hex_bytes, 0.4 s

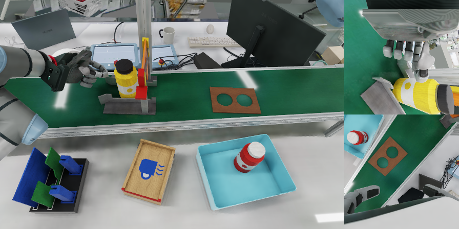R 207 223 544, 0 100 1, -69 -1 72, 69, tips -28 75 214, -28 165 215, -33 93 138, -54 91 136, -77 93 132. L -214 545 537, 92 38 0, -20 49 85, 0, tips 4 121 187, 7 136 191, 21 107 130, 41 110 127, 63 116 119. Camera 825, 4 83 56, 100 -5 0

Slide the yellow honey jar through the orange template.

8008008008008008004648008008008008008008008008008008008008008008007F97FE7F97FA7F67FAFFF800800800800800800800800800800800800800800800
